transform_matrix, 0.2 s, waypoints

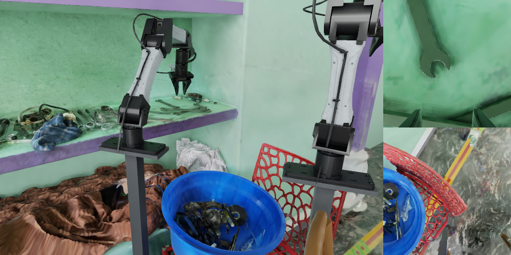R 274 -328 296, 45 1 -89, -2 -100 -2, 98. L 483 317 84, 13 11 -99, 64 -77 -1, 34. Camera -714 -176 343, 89 32 -32, 34 -94 0
right matrix: 0.892 -0.022 0.451 0.274 -0.030 -0.999 0.011 -0.328 0.451 -0.023 -0.892 0.296; gripper: 0.098
left matrix: 0.758 0.641 0.125 0.483 0.631 -0.768 0.113 0.317 0.169 -0.006 -0.986 0.084; gripper: 0.034

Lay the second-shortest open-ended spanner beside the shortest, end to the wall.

right matrix: 0.892 -0.022 0.452 0.274 -0.030 -0.999 0.011 -0.328 0.451 -0.023 -0.892 0.296
left matrix: 0.786 0.600 0.147 0.487 0.596 -0.800 0.076 0.274 0.163 0.028 -0.986 0.093
